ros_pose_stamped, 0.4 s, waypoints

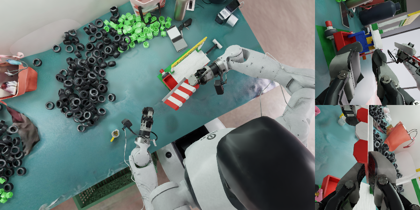R 347 -79 278, -6 100 -7, 67 9 73, 3. L 336 157 208, 77 -64 -5, -19 -30 94, 13. Camera 296 130 1265, 4 -2 -100, -48 -88 0
right_pose: {position: {x: 0.3466, y: -0.0794, z: 0.2783}, orientation: {x: -0.245, y: -0.688, z: -0.629, w: 0.268}}
right_gripper: {position: 0.0030}
left_pose: {position: {x: 0.3363, y: 0.1567, z: 0.2079}, orientation: {x: 0.701, y: 0.186, z: 0.399, w: 0.561}}
left_gripper: {position: 0.0131}

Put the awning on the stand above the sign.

right_pose: {position: {x: 0.4172, y: -0.1960, z: 0.3272}, orientation: {x: -0.296, y: -0.720, z: -0.588, w: 0.218}}
right_gripper: {position: 0.0000}
left_pose: {position: {x: 0.3363, y: 0.1565, z: 0.2079}, orientation: {x: 0.700, y: 0.186, z: 0.400, w: 0.562}}
left_gripper: {position: 0.0139}
